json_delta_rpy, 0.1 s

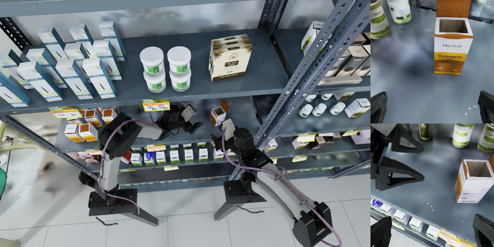R 231 -199 156, 79 38 -47, 44 -90 0, 76. L 358 -105 97, 42 -81 -41, -89 -46 -1, 87. Camera -190 -27 974, 51 -2 -86, -7 -100 -2

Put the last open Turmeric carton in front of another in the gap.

{"left": {"position": {"x": 0.1, "y": -5.0, "z": -0.2}, "rotation": {"roll": -0.3, "pitch": 0.0, "yaw": -0.4}, "grip": 0.99}}
